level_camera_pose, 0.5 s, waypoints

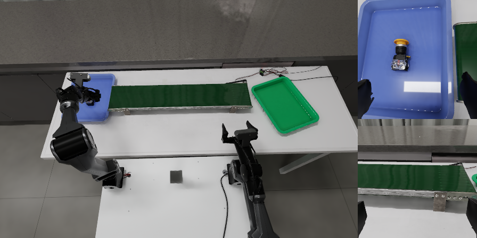R 235 781 373, -11 18 98, 99 0 11, 100. L -440 768 527, -15 81 56, 99 15 6, 83. Camera 946, -1 89 46, 100 1 0
R559695343489518598599500511100 L390692382485581556599515506083

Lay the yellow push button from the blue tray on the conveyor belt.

L373711392499592540600499503073
